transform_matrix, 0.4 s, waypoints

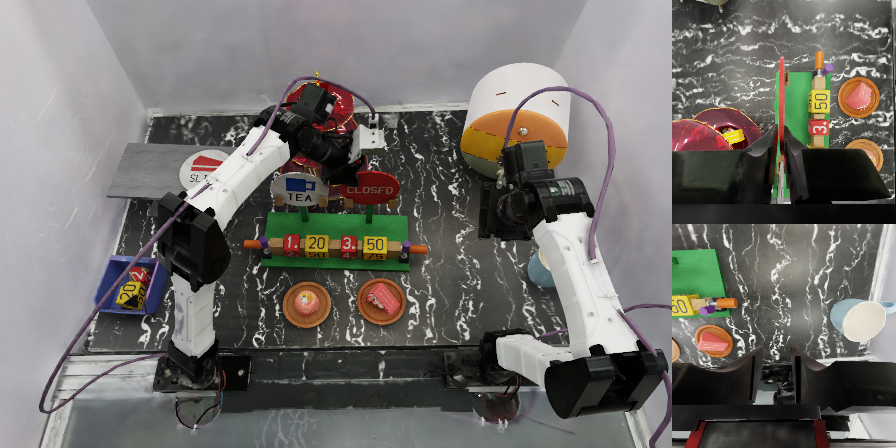R 219 -294 203, 45 -5 -89, -10 -99 0, 36. L 352 -29 201, 0 -75 -66, -100 3 -4, 4. Camera -189 3 940, 51 1 -86, -1 -100 -2
right matrix: 0.886 -0.104 0.452 0.219 -0.091 -0.995 -0.050 -0.294 0.455 0.003 -0.890 0.203; gripper: 0.036
left matrix: -0.048 -0.999 0.001 0.352 -0.661 0.030 -0.750 -0.029 0.749 -0.037 -0.661 0.201; gripper: 0.004

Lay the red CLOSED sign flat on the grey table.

left matrix: -0.236 -0.898 0.372 0.325 -0.691 -0.115 -0.713 0.062 0.683 -0.425 -0.594 0.376; gripper: 0.000
